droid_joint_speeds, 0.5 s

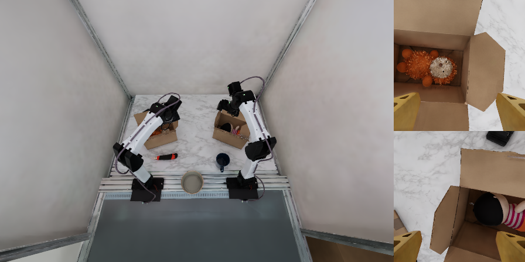R joints 16 104 116 -79 -2 31, 393 -196 263, 37 14 -92, -24 -94 -24, 75. L joints -31 96 102 -76 -23 -53, 341 165 252, 47 16 -87, 41 -91 6, 75. Camera -157 1 984, 49 -1 -87, -1 -100 1

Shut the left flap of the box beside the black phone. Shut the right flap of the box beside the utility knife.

[0.03, 0.05, -0.21, 0.25, -0.02, 0.01, 0.20, -0.12, 0.21, 0.02, 0.13, -0.08, -0.02, 0.19]
